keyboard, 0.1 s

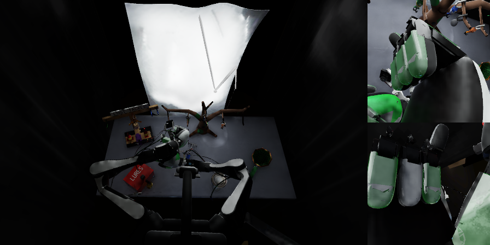R -161 1160 498, -82 48 -29, 53 84 -9, 43, tips 38 107 69, 42 38 75, 23 75 5, 37 73 -8, 46 76 -27. L -81 1020 608, -52 68 51, 84 33 43, 67, tips 17 -119 84, 20 -26 87, 17 -74 18, 35 -74 8, 51 -73 -3. Camera 1291, 0 83 56, 100 0 0

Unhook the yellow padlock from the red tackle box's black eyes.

R> d1 f1 s8 i3 q1 l1 z9 L> z7
